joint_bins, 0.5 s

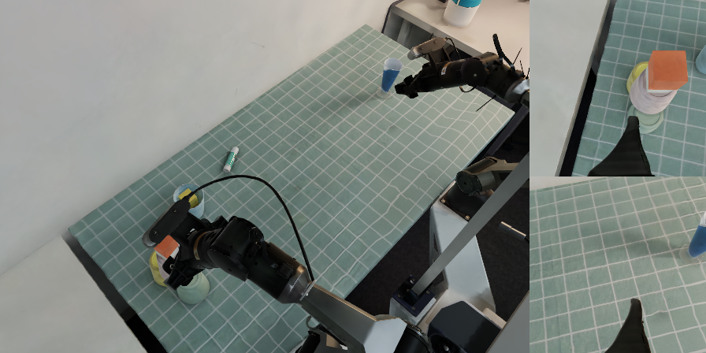R joints -16 56 -42 6 39 -7, 270 -354 213, 64 -13 -76, -21 -98 0, 60. L joints 12 62 -65 2 60 -2, 278 357 278, 55 13 -82, 21 -98 -1, 60. Camera -30 456 985, 39 -38 -84, -69 -72 0

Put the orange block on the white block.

128 128 128 128 128 128 153 129 126 127 128 131 129 152
